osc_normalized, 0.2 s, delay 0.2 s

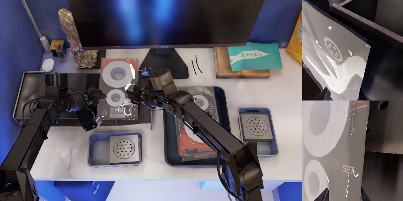R 517 8 152, 50 60 -63, 7 -75 -66, 34. L 528 120 154, 43 -66 -61, 13 72 -68, 30. Camera -7 3 1005, 51 -5 -86, -11 -99 0

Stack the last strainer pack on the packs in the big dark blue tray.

[-0.072, -0.145, -0.002, -0.002, 0.008, -0.003, 0.38, -0.066, -0.148, -0.002, 0.000, 0.006, 0.000, 0.47]
